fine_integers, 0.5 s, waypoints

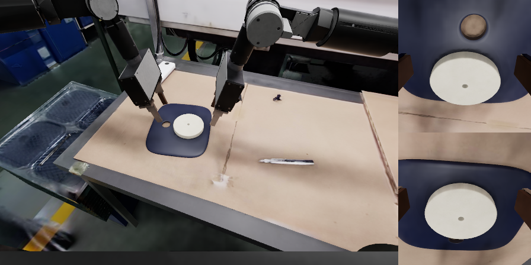R 557 -42 89, 2 26 -97, -100 9 0, 74. L 572 123 89, -3 -26 -97, 100 -8 -1, 74. Base. Head 0 50. Camera 134 1 499, 64 0 -77, 0 -100 -1
55744,-4196,8892,-19879,21682,2640,7400,57233,12282,8945,21749,20026,-2912,7356,0,0,0,5,8735

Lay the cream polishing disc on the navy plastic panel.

55713,-4474,10015,-19882,21674,2643,7400,57319,12576,10026,21750,20021,-2909,7394,0,0,3,-2,8712
